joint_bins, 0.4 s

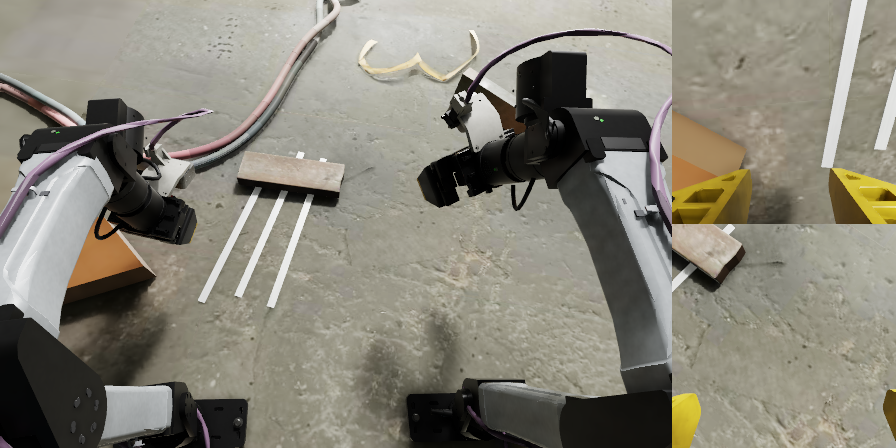R joints -1 83 80 -61 -14 -25, 340 -196 219, 44 24 -86, 47 -89 -1, 94. L joints 7 88 71 -67 2 20, 285 257 128, 10 -3 -99, -24 -97 0, 40. Camera 18 15 702, 43 -5 -90, -2 -100 4

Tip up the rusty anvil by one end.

136 145 125 145 118 108 255 113 150 116 144 124 126 107
